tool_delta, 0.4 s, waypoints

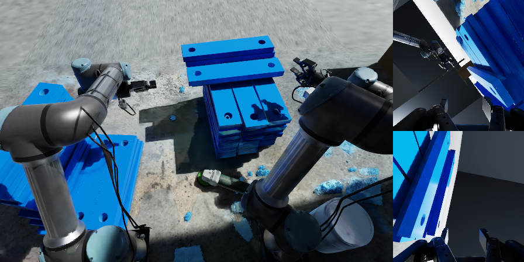R 434 684 825, -54 -2 84, -14 -98 -11, 57. L -210 713 745, 97 3 23, -16 80 57, 62. Camera 1168, -2 83 56, 100 3 0

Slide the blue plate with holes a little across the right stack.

R437446568538475523499 L467578574475467458501
